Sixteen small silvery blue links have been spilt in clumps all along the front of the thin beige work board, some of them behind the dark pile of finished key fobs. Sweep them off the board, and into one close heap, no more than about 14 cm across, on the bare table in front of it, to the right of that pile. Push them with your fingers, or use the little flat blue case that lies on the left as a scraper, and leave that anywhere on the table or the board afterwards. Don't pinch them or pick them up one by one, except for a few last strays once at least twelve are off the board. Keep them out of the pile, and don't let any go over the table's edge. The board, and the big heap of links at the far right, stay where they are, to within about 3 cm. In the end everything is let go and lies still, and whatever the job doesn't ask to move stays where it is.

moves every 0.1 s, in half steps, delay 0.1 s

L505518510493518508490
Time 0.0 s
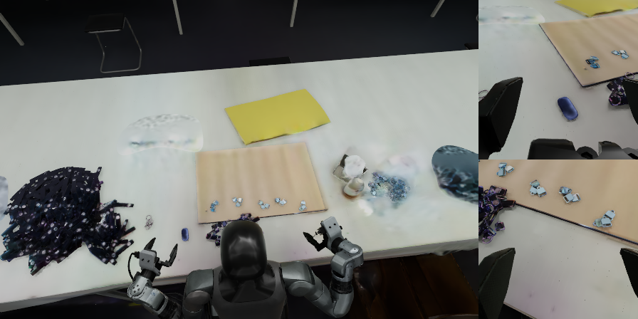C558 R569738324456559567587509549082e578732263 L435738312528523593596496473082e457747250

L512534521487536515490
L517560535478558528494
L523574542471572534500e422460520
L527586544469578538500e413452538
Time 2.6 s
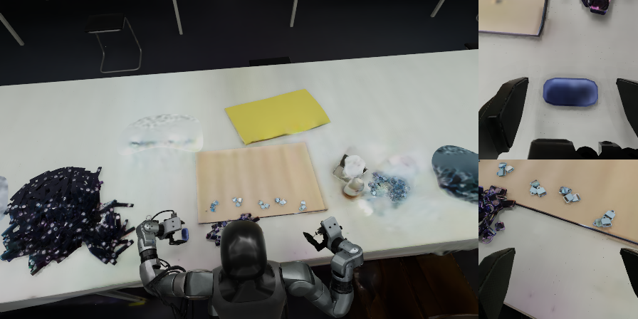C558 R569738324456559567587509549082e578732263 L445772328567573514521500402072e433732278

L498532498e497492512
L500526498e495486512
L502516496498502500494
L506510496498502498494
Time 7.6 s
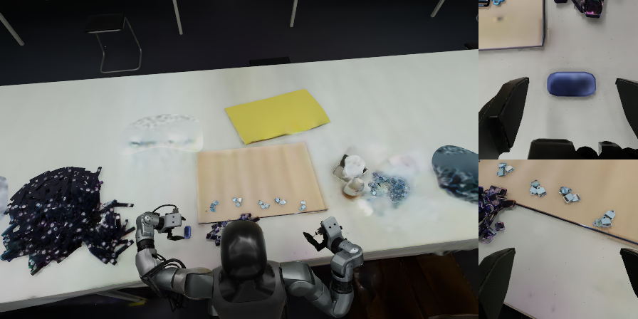C558 R569738324456559567587509549082e578732263 L445767331567574505506501400071e430724285

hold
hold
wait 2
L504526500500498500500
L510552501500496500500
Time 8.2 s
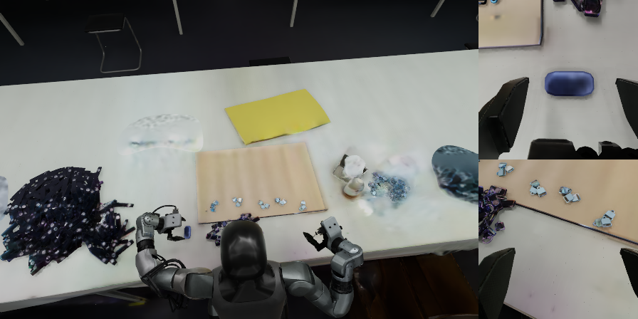C558 R569738324456559567587509549082e578732263 L445768330567574505506500400071e431725285

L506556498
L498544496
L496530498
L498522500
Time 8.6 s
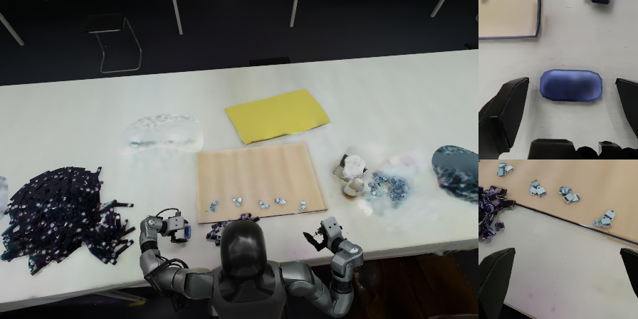C558 R569738324456559567587509549082e578732263 L447775330568574506509500400071e432728286

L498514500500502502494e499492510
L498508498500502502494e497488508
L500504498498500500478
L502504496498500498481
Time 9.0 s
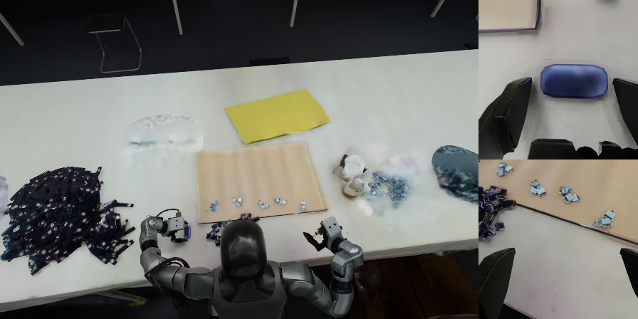C558 R569738324456559567587509549082e578732263 L446777330567574506508500400062e433728287

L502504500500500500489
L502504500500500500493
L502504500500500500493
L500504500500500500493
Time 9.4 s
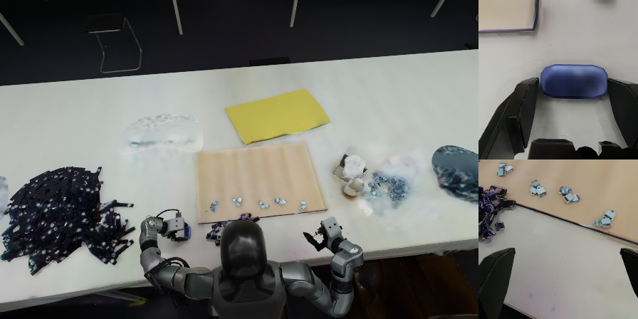C558 R569738324456559567587509549082e578732263 L446777330567574505508500400055e433727288

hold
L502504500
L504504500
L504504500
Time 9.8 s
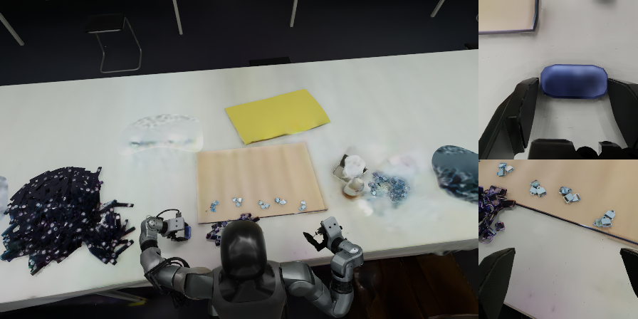C558 R569738324456559567587509549082e578732263 L446777330567574505507501400055e433727287

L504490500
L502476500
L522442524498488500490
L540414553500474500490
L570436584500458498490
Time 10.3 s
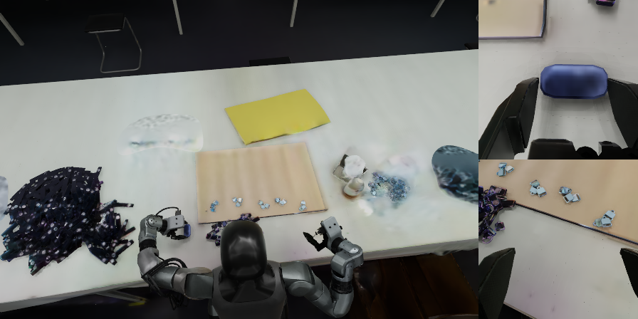C558 R569738324456559567587509549082e578732263 L447772333566575508513500401055e431724286

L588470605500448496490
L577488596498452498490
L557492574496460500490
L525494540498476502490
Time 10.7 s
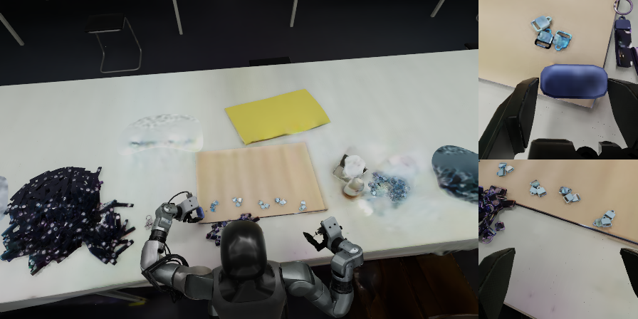C558 R569738324456559567587509549082e578732263 L461765350562574527539501408055e431722290

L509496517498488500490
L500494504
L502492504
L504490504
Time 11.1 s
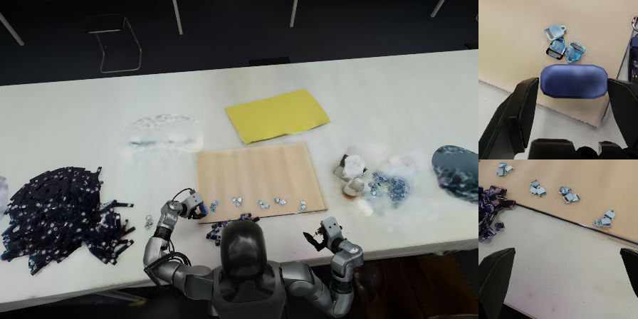C558 R569738324456559567587509549082e578732263 L463766353559575530546499411055e433723292

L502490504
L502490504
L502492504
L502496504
